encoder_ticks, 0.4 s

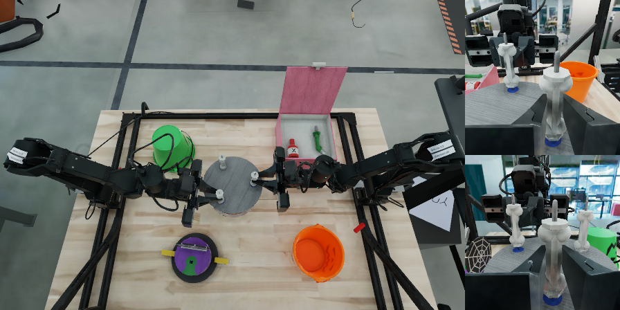R joints 0 83 24 58 0 0, 5 -51 223, 1 100 0, 100 -1 0, 13. L joints -6 75 29 38 0 0, -46 56 223, -11 -98 -14, -99 11 0, 13. Camera -254 5 919, 44 1 -90, -1 -100 -2
2047,2996,2326,2712,2047,2054,13,1981,2904,2378,2486,2046,2047,13

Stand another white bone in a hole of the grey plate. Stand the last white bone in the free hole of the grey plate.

2046,3019,2316,2747,2045,2053,0,1978,2921,2364,2517,2040,2044,0
